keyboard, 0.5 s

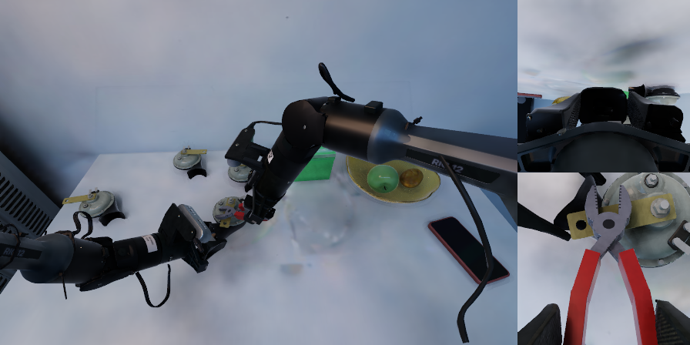R -23 383 281, -38 92 7, 30 5 95, 46. L -118 480 275, 65 56 51, -64 4 77, 53. Camera 548, -3 72 70, 100 4 0

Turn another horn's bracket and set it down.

R> d3 w1 q2 x2 L> a6 w3 q1 x41
